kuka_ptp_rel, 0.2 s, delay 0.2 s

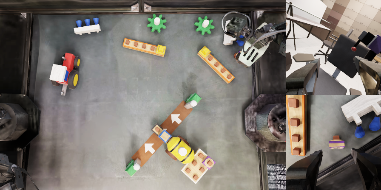R joints -66 -8 45 0 51 -29, 242 -363 50, 1 1 -100, 80 -60 0, 52. L joints -58 -1 68 0 -75 -30, -336 265 205, -85 -51 15, -37 78 51, 64. Camera -6 -8 861, 12 1 -99, 0 -100 -1

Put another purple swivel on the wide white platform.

R: PTP_REL {A1 -0.07, A2 0.64, A3 0.27, A4 0.01, A5 -0.91, A6 -0.06}
R: GRIP(53.8)
L: GRIP(65.0)
